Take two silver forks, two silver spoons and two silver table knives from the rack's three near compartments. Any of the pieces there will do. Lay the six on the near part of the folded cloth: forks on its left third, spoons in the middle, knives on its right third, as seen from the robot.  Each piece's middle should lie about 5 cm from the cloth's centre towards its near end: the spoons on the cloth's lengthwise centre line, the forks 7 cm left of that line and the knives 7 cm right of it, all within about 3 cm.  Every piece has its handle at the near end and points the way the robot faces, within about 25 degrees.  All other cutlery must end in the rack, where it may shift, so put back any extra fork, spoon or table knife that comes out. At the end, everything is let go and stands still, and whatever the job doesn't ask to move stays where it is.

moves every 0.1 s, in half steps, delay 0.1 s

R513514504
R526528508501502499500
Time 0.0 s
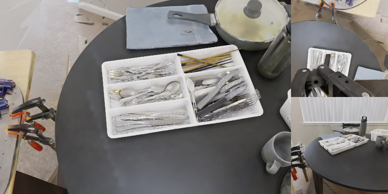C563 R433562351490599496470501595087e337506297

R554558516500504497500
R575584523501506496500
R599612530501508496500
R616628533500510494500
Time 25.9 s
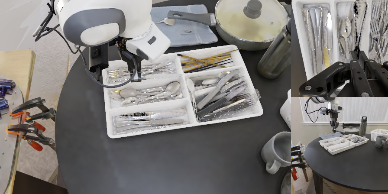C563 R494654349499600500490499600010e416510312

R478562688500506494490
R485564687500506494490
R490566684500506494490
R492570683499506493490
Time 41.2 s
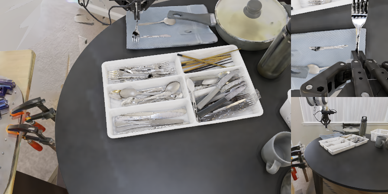C563 R497653406503600501401503488007e431527327

R535520593494382494493
R532524593494382494493
R532526596493382496493
R531538597491382494493
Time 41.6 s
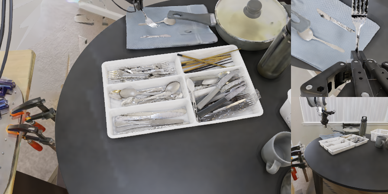C563 R499655419504600501425504434007e436535331

R532550599491384494493
R531572594491390494493
R529590590491398494493
R529610576494416494493
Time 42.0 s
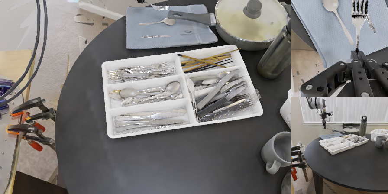C563 R500661431506600501473502404007e439547337

R530622563496432496493
R544614546496452496493
R558600535496466496493
R567572526497480494493
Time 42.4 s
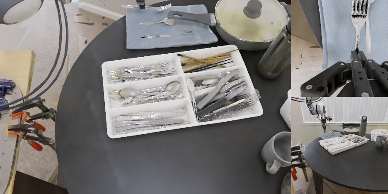C563 R501675437505600501499501400007e441560343

R567550521497488494493
R557532516496492493493
R545524514496494493493
R533518512497496494493
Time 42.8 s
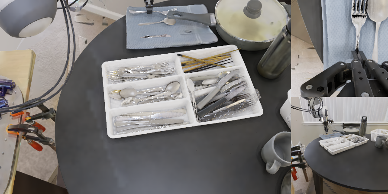C563 R508681439505600502505501400007e441571346

R523514511497496494493
R517512508497496494493
R513510507497496494493
R510510504496496496493
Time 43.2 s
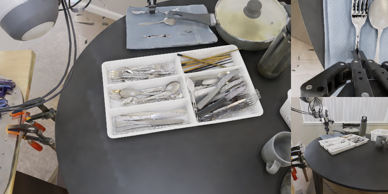C563 R511682440505600502505502400007e440575348

R509510506496496496493
R507510504496498496493
R507508504
R504504501
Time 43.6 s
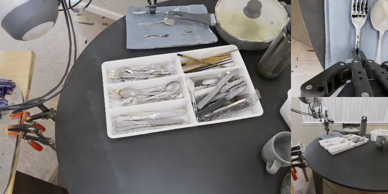C563 R511683441507600500506500400007e440577349

R504500499
R504498496
R503498497
hold
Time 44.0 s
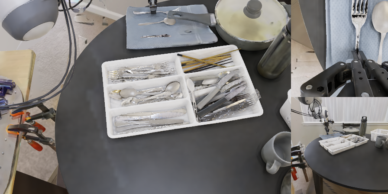C563 R512684441507600500506500400007e439578350

hold
hold
hold
R499500499500500500514
R496500499500500500510
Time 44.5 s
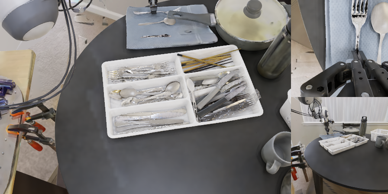C563 R512684440507600500506499400007e439578350

R496500499500500500510
R496500499
R491490497
R487480496
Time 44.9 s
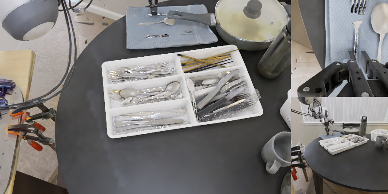C563 R512684440508600500506499400016e439577350

R470452488
R455426478501502501500
R443408452503520500500
R434398427503538500500
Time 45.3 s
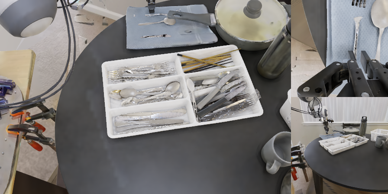C563 R509679441507600500506500400016e440572348

R438410395504568501500
R441424372506590503500
R448442356507608504500
R453452351507618504500
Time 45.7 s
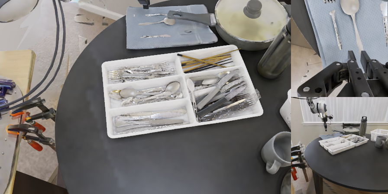C563 R504667429506600501469503405016e441551337

R466466349507622504500
R475472352506624503500
R483480357506626503500
R490484364506626503500
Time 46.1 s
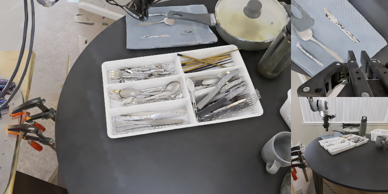C563 R502664409504600499421503439016e438538329

R494486369507628501500
R497486371507628501500
R497486374506628500500
R499486376506626500500
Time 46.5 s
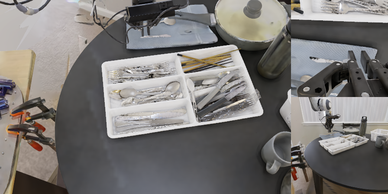C563 R504665393502600499401502489016e435531324

R499486378506626500500
R499486378506628500500
R500490377506626500500
R500492377504624499500
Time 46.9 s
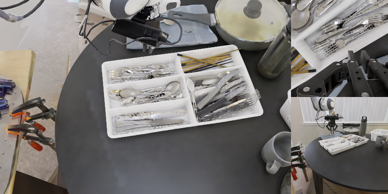C563 R506665373500600499417501556016e432526320

R499504373503614500500
R497512371503608500500
R495524380503592500500
R493534390504580499500
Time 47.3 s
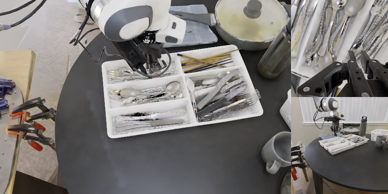C563 R508668357499600498451501587016e431524317

R492534419503558497500
R491536446503540497500
R493528476504526499500
R494520492504518499500
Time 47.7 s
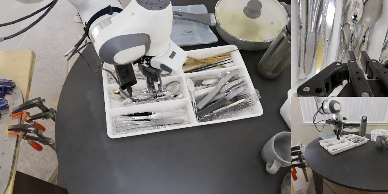C563 R507673344499600498475501597016e432524315

R497512497504514499500
R500506497503512497500
R500504497503510497500
R500504497503510497500
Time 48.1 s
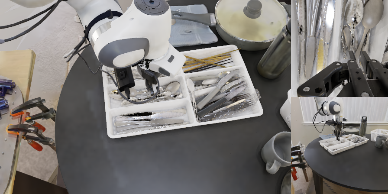C563 R507674344499600499477501597016e433525315

R500504497503510497500
R499504496503508497500
R499502496
hold
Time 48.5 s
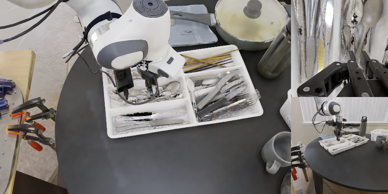C563 R507675343500600500481500598016e433525315

hold
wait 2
R499506501
R499514501
R499530501500498500500
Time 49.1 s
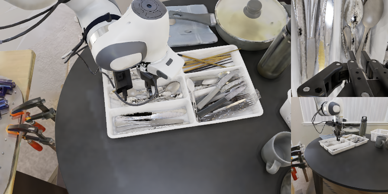C563 R507675343500600500481500598016e433525315

R500544500499496501500
R500552500
R503556500
R510548501
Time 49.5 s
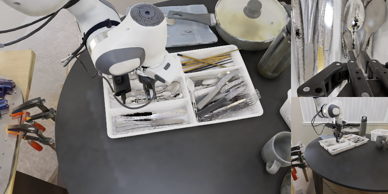C563 R505681343499600501481499598016e435528316

R514542503
R516532504
R517526503
R514520503
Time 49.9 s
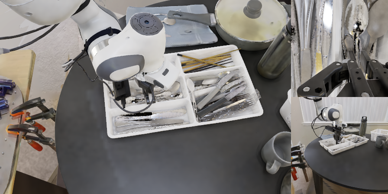C563 R505685343499600501482499598016e437531316

R514516503
R514514500
R514512500
R514510500
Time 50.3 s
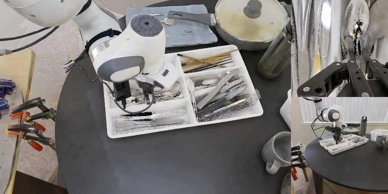C563 R505687343499600501481499598016e438532317

R516510498
R514510497
R513508498
R508506497
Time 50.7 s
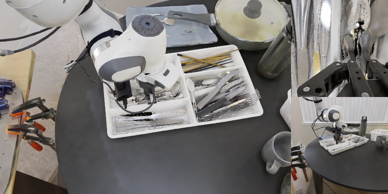C563 R506687344500600500481499598016e439532317

R504504496
R503502494
R500502494
R499502493
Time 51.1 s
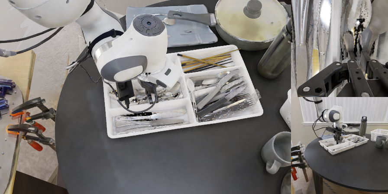C563 R507688344500600500479500598016e439533317

R497502494
R497502494
R497502494
R497502494
R497502494
R497502494
R497502494501500501483
R497502494501500501483
R496502496501500501486
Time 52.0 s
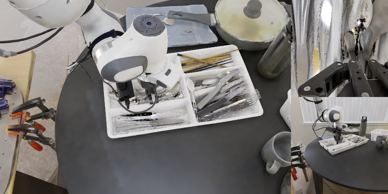C563 R507688343500600500480500598008e439533317

R496500501501498501491
R494500503501498501491
R494500503501498501491
R494494503
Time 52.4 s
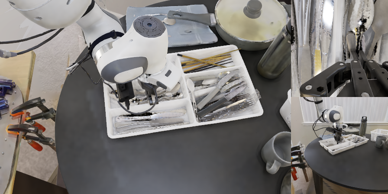C563 R507688343500600500480500598008e439533317

R496488501
R494474503
R493458501
R490432502
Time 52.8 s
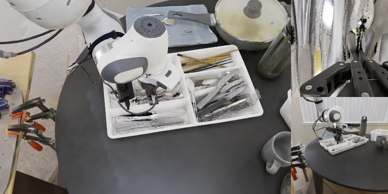C563 R507688343500600500480500598008e439532317

R489406503
R482376510
R472358514
R455346529501500499491
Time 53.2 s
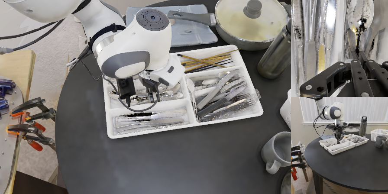C563 R508678342499600499480501598008e434527315

R441342540503502497491
R434356547
R434370547504506499491
R442404539504508499491
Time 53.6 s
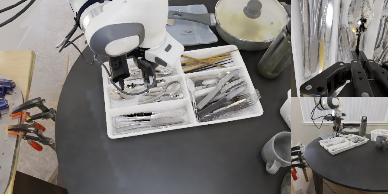C563 R503660345499600499479501598008e425517314

R455432532504508499491
R463458526504506499491
R471472524503506500491
R475476523
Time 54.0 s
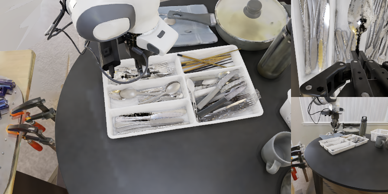C563 R501655346499600499480501598008e419512313

R479476524504504499491
R480474526504504499491
R480474526504504499491
R483476523
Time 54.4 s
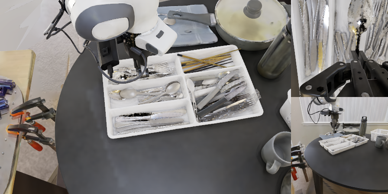C563 R499654347499600499481501598008e418512313

R486480514
R492488506
R496496499
R500502497
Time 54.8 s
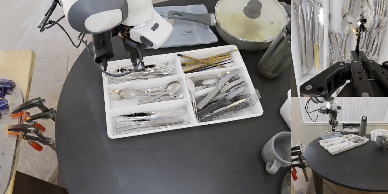C563 R497651350500600500482500598008e415510314

R503506497
R504506499
R504506499
R504506499
R504506499
R504506499
R504504499
R506504500
R506504500
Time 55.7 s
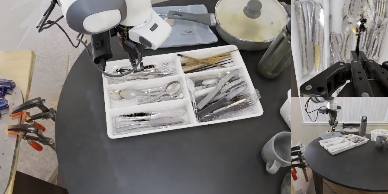C563 R497651349500600500482500598008e415510314

R506502500
R506502503
R506500503
R506500503
R506500503
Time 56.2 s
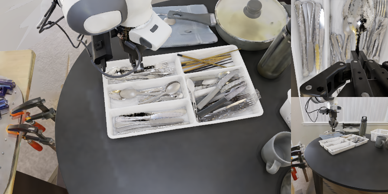C563 R497652349499600500482500598008e415510314

hold
hold
hold
hold
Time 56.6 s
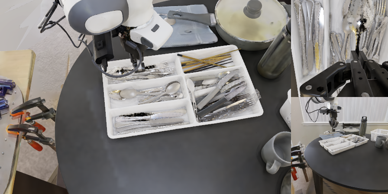C563 R498652349499600500482500598008e416510314

hold
R499502513499484499491
R497506525500468497491
R496512550500436497491
R496518569499412496491
R497524583499392496491
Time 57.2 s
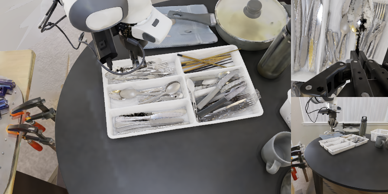C563 R497653355500600500459500591008e417511315

R501528591500384494491
R502530592500380494491
R505530592500378494491
R505528592500376494491
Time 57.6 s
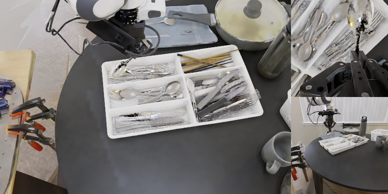C563 R495656368501600499415501553008e421515317

R507528593500376494491
R507528593499376496491
R507528593499376496491
R505528595496376496491
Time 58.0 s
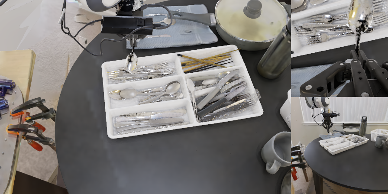C563 R494660382504600500400504492008e426520320

R504528593496376496491
R504526593494376497491
R504526593494376497491
R504526593491378497491
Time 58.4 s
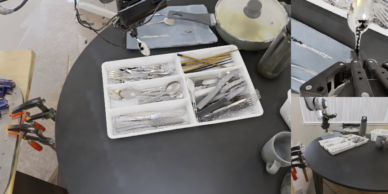C563 R493664396506600501424505435008e432526323

R504528596491378497491
R502542598491388497491
R501554602493398496491
R508570598494418497491
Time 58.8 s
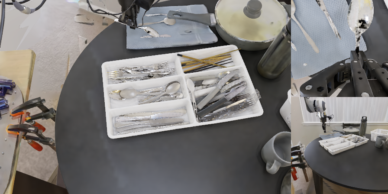C563 R493667407507600500466503406008e436534327

R518580593496436499491
R545568572497458500491
R570554552499472499491
R592536532499484499491
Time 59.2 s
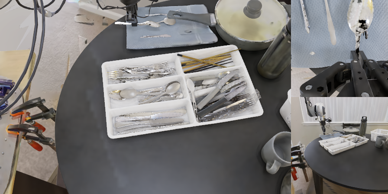C563 R495678419506600501496501400008e441547333

R602524519499490496491
R591518516499492496491
R572516518500494497491
R548514519
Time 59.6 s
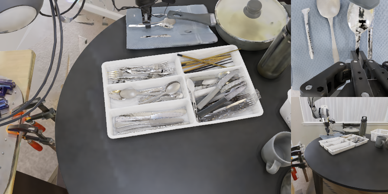C563 R509682419507600500499501400008e444556335

R533512521
R519508518
R510504518
R504500516
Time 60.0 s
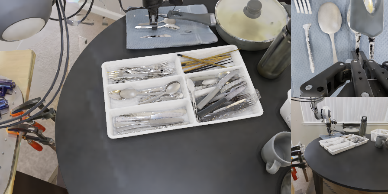C563 R513684420508600501499501400008e445561336

R503496514
R502494513
R500494511
R499496510
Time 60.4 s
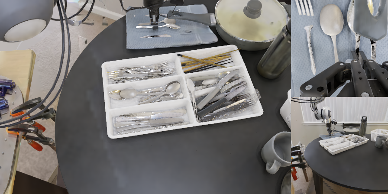C563 R513684421508600501500501400008e445562336

R499498507
hold
hold
hold
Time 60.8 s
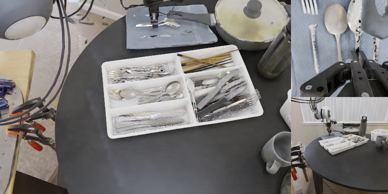C563 R513683422508600501501500400008e445562337

hold
hold
hold
hold
R499500499500500500514
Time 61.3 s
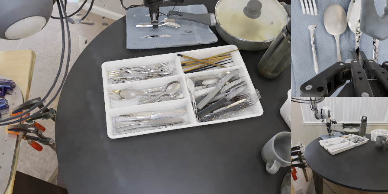C563 R513683422508600500501500400008e445562337

R497500500500500500509
R497500500500500500509
hold
R493490499
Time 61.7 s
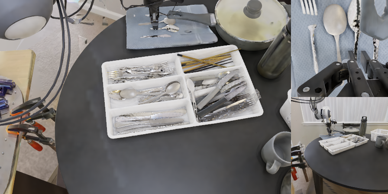C563 R513683422508600500501500400017e445562337

R490478496
R472452486
R453426476500502500500
R436408448501522501500
R426398422501540501500
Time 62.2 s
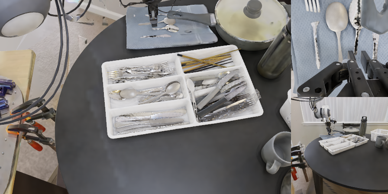C563 R511679422508600501501501400017e444558336

R431408390504570501500
R438420369506594503500
R446438355506610503500
R455450349504618501500
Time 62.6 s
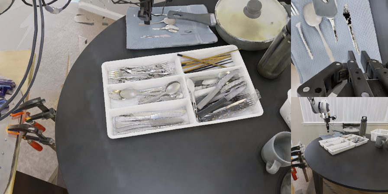C563 R505668411505600501468503405017e441542329

R463464349506622500500
R469472355504626499500
R476480359504626499500
R479486362504626499500
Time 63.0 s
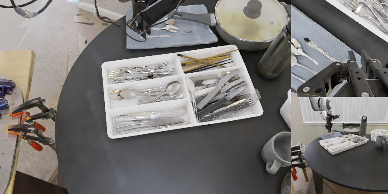C563 R504664389503600500415503447017e435529321

R483488366504626499500
R485490367504626499500
R486490369503626500500
R485490370503626500500
